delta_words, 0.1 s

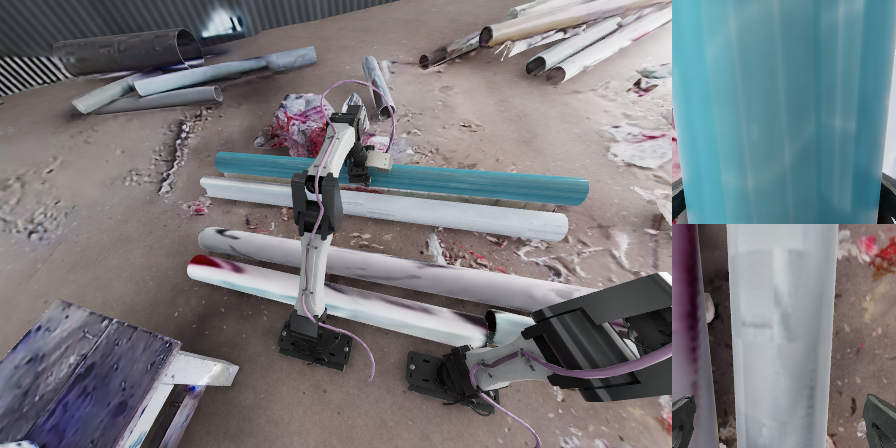R 544 610 77, 24 97 -8, -27 -1 -96, 90. L 40 571 612, 31 93 21, -23 29 -93, 77. Camera 733, -10 81 58, 99 12 0

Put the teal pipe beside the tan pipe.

R right 0 tipaway 0 L down 11 away 1 tipnear 1 close 14
